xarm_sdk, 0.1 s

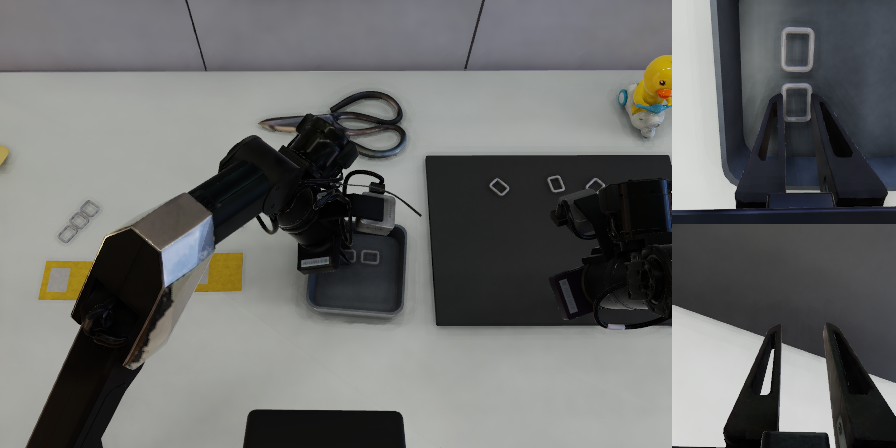R 277 -288 72, 31 13 -94, 35 -94 -1, 27. L 338 -11 17, -2 -42 -91, -100 3 0, 18. Camera -14 -11 855, 42 1 -91, 2 -100 0
right.set_servo_cartesian([277.1, -288.4, 72.3, -179.3, -19.3, 20.5])
right.set_gripper_position(238)
left.set_servo_cartesian([337.7, -10.9, 16.6, 179.8, -24.8, -91.9])
left.set_gripper_position(162)

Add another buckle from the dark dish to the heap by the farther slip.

right.set_servo_cartesian([277.1, -288.3, 72.5, -179.3, -19.3, 20.5])
right.set_gripper_position(230)
left.set_servo_cartesian([338.3, -10.8, 19.6, 180.0, -24.9, -92.1])
left.set_gripper_position(0)
